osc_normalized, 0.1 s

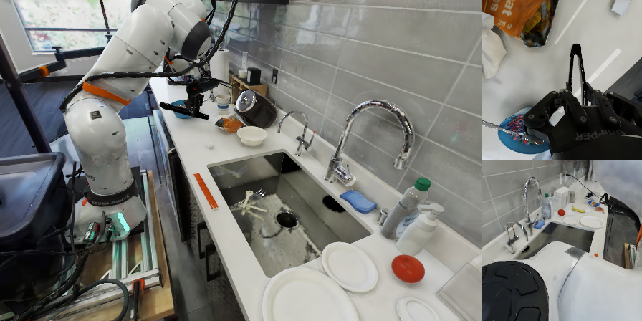R 352 544 275, -1 -1 -100, -77 -64 1, 33. Camera 132 -616 787, 32 76 -57, 93 -36 5

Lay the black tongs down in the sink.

[0.025, -0.064, -0.005, 0.000, 0.000, 0.000, 1.00]
